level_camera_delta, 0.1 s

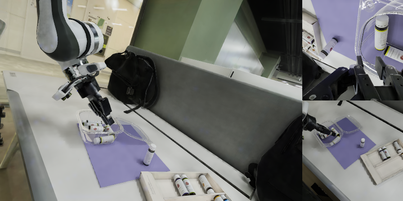R -72 255 525, 72 70 1, -48 48 73, 27. Camera 345, 9 24 97, 94 -34 0

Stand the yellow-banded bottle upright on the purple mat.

R500505504499491503499
